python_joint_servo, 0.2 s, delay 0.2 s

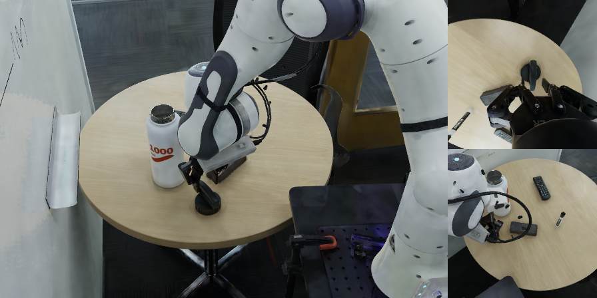R joints -29 31 -9 -132 14 164 9, 327 399 75, 1 2 -100, -49 87 1, 50. Camera -588 398 1010, 74 -4 -67, -6 -100 -1
arm.servo_j([-0.499, 0.537, -0.161, -2.307, 0.249, 2.860, 0.163])
arm.gripper.move(0.050)

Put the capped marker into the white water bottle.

arm.servo_j([-0.621, 0.462, -0.247, -2.216, 0.189, 2.666, 0.020])
